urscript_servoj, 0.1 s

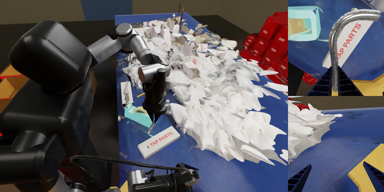R joints -10 -11 -3 -115 -18 44 -96, 535 -222 109, 95 15 -27, 15 -99 0, 103. L joints 73 161 94 -104 107 70 -37, 365 64 157, 6 -11 -99, 84 -53 11, 12. Camera 281 -384 778, 5 71 -70, 100 -6 1
servoj([-0.1721, -0.1872, -0.0511, -2.0139, -0.3107, 0.7607, -1.6701]) # right
rq_move(0) # right
servoj([1.2713, 2.8101, 1.6425, -1.8180, 1.8650, 1.2290, -0.6432]) # left
rq_move(225) # left

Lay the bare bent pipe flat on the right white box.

servoj([1.2924, 2.9617, 1.6247, -1.7631, 1.8072, 1.1696, -0.6343]) # left
rq_move(255) # left
